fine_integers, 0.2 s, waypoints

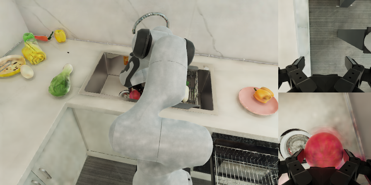R 194 -848 53, 0 1 -100, -94 35 0, 81. L 329 249 542, -1 -1 -100, -100 -2 1, 85. Camera 4 -4 1006, 13 -67 -73, -98 -20 1
19379,-84819,5284,-17888,25751,52,8059,32904,24902,54191,22316,-21887,-60,8496

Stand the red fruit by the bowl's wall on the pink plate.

19364,-84744,5437,-17849,25762,56,4051,32904,24903,54190,22316,-21887,-61,8500
